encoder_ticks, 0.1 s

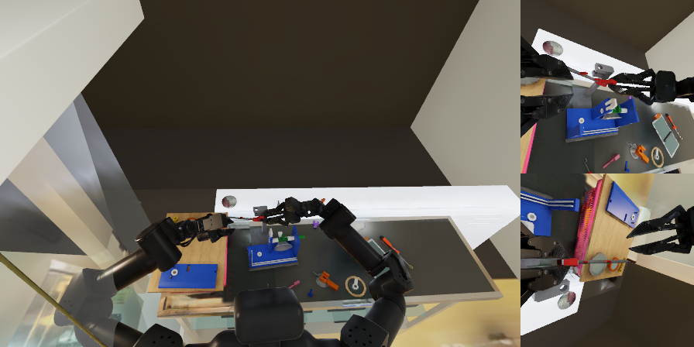R joints -63 -46 53 -97 -29 19 57, 533 -27 237, 16 83 -53, 95 2 32, 10. L joints -69 65 -45 -137 44 62 -35, 466 110 286, 47 -55 -69, -88 -20 -44, 22. Camera -85 24 1179, 68 -4 -73, -3 -100 2
1334,1527,2650,943,1712,2261,2695,10,1259,2790,1534,488,2548,2748,1646,22

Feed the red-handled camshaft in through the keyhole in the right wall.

1382,1450,2593,940,1677,2274,2709,0,1259,2790,1534,488,2548,2748,1646,22
